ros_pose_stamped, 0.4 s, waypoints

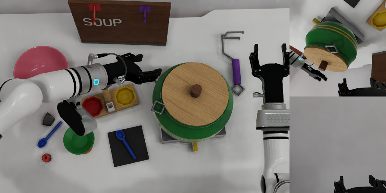R 493 -311 176, 99 -4 12, -5 -100 7, 62. L 451 -7 202, 38 -73 -56, 71 62 -32, 62. Camera 99 11 1040, 31 -1 -95, -4 -100 0
right_pose: {position: {x: 0.4927, y: -0.3115, z: 0.1764}, orientation: {x: 0.663, y: 0.011, z: 0.747, w: 0.042}}
right_gripper: {position: 0.0620}
left_pose: {position: {x: 0.4508, y: -0.0074, z: 0.2021}, orientation: {x: 0.297, y: 0.831, z: -0.318, w: 0.345}}
left_gripper: {position: 0.0620}

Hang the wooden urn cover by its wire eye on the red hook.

left_pose: {position: {x: 0.3740, y: -0.0675, z: 0.2127}, orientation: {x: 0.514, y: 0.719, z: -0.269, w: 0.384}}
